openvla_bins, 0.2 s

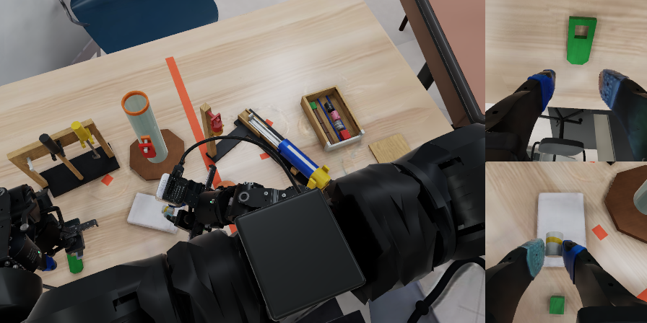R -135 90 765, -74 10 66, 24 -88 41, 15. L -319 179 749, 4 56 83, 92 -35 19, 38. Camera 798, 0 -42 -91

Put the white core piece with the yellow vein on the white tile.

122 129 135 128 127 126 0 128 128 128 128 128 128 104
